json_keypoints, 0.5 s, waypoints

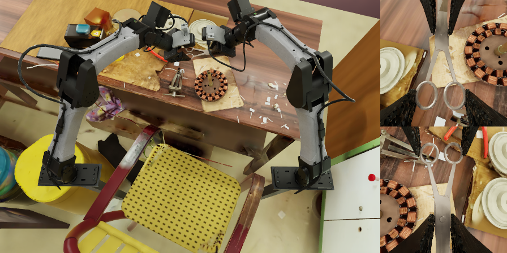R 454 -92 117, 16 56 -81, 98 0 19, 21. L 451 3 110, 16 -72 -68, -98 -4 -19, 56. Camera -157 -10 888, 36 0 -93, 1 -100 1
{"right": {"points": [434.7, -159.3, 214.8, 433.6, -92.1, 113.3, 473.8, -92.0, 121.2]}, "left": {"points": [432.6, 88.7, 191.6, 414.0, 1.4, 102.8, 488.9, 4.2, 117.1]}}

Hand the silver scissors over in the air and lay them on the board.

{"right": {"points": [423.8, -165.6, 254.8, 418.6, -93.8, 153.5, 480.8, -94.3, 170.5]}, "left": {"points": [432.6, 89.5, 193.7, 434.6, 2.8, 108.8, 469.7, 4.2, 115.8]}}
